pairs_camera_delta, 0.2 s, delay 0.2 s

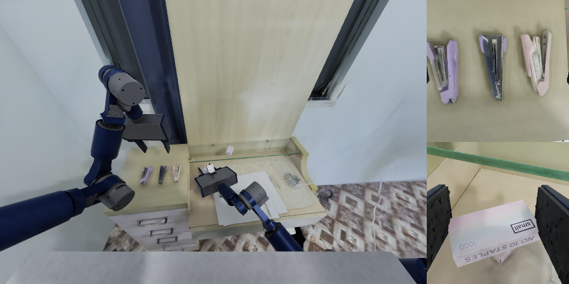R -40 130 708, -39 -21 90, 90 -27 33, 50. L -227 27 580, 0 57 82, 100 2 -2, 86. Base. Camera 657, 0 -75 -66

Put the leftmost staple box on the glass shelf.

R: position x=+9 y=-63 z=-10 rotation rx=-0.4 ry=-6.4 rz=-5.8 grip=-5 | L: position x=+0 y=+0 z=+0 rotation rx=+0.0 ry=+0.0 rz=+0.1 | base forward=+0 left=+0 turn_left=-0.1
